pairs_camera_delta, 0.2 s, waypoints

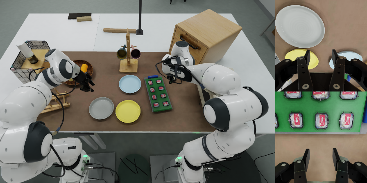R 239 -85 1134, -2 55 84, -18 -83 53, 47. L -308 -27 1028, 39 49 78, -2 -84 54, 49. Camera 1037, 2 -53 -85

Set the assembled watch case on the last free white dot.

R: position x=+30 y=-14 z=-29 rotation rx=+0.4 ry=+0.1 rz=+0.2 grip=-1 | L: position x=+0 y=+0 z=+0 rotation rx=-0.1 ry=-0.1 rz=-0.1 grip=-1
